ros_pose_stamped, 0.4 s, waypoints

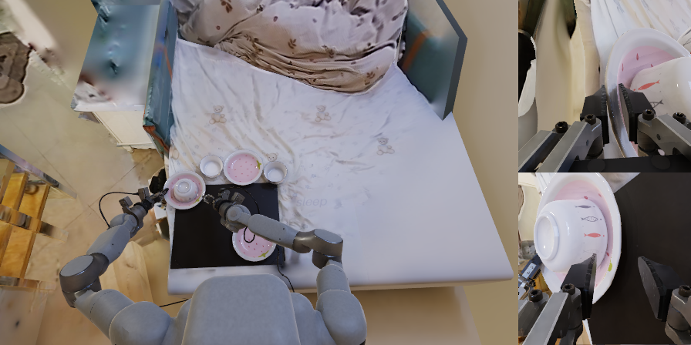R 540 194 75, 49 54 -69, -24 -67 -70, 38. L 605 400 39, 72 -37 -59, 0 -85 53, 11. Camera 60 -20 1367, 43 -3 -90, -4 -100 1
right_pose: {position: {x: 0.5399, y: 0.1935, z: 0.0750}, orientation: {x: -0.894, y: 0.208, z: -0.191, w: 0.347}}
right_gripper: {position: 0.0377}
left_pose: {position: {x: 0.6051, y: 0.3995, z: 0.0387}, orientation: {x: 0.884, y: 0.107, z: 0.377, w: 0.254}}
left_gripper: {position: 0.0110}

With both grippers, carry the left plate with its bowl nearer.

right_pose: {position: {x: 0.5736, y: 0.2246, z: 0.0340}, orientation: {x: -0.886, y: 0.211, z: -0.181, w: 0.371}}
right_gripper: {position: 0.0365}
left_pose: {position: {x: 0.6034, y: 0.3989, z: 0.0369}, orientation: {x: 0.885, y: 0.106, z: 0.376, w: 0.254}}
left_gripper: {position: 0.0000}
